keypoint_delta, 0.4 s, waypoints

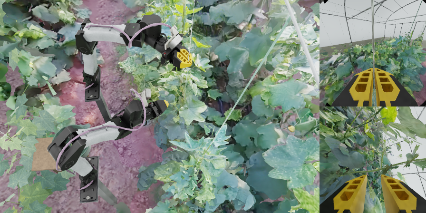R 4 1107 572, 78 27 56, 43 -89 -17, 29. L 91 822 593, 76 2 -64, -64 -1 -76, 3. Camera 2046, -1 89 45, 100 2 0

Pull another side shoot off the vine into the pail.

R502486502507489503505480497 L500500500503500503497500497
